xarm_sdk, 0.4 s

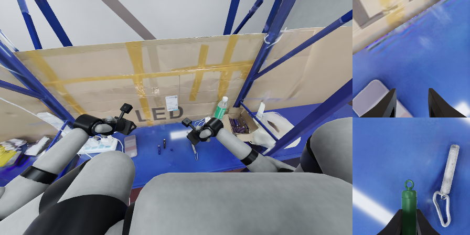R 447 -21 76, 35 29 -89, 69 -72 4, 11. L 460 307 175, 58 -28 -77, -42 -91 1, 26. Base. Camera 66 62 652, 70 1 -72, 0 -100 -1
right.set_servo_cartesian([447.0, -20.9, 76.3, 177.4, -27.2, 45.3])
right.set_gripper_position(101)
left.set_servo_cartesian([459.9, 307.4, 174.9, 179.5, -39.9, -24.7])
left.set_gripper_position(250)
base.move(0.0, 0.0, 0.0)

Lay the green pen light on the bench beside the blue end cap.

right.set_servo_cartesian([445.8, 11.1, 54.1, 178.9, -26.4, 48.0])
right.set_gripper_position(0)
left.set_servo_cartesian([459.8, 307.3, 174.8, 179.5, -39.9, -24.7])
left.set_gripper_position(245)
